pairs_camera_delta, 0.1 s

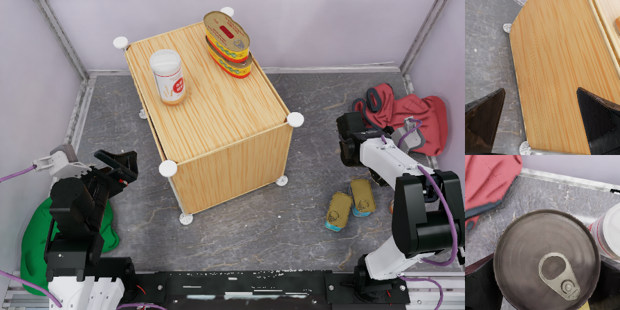R 437 27 954, 89 4 45, 21 84 -50, 73. L -266 17 818, -3 -75 66, 80 -42 -43, 84. Camera 961, -3 -50 -86

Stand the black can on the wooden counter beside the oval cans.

R: position x=-16 y=-25 z=-26 rotation rx=-0.3 ry=-2.6 rz=-4.4 grip=-19 | L: position x=+0 y=+0 z=+0 rotation rx=+0.1 ry=+0.0 rz=+0.0
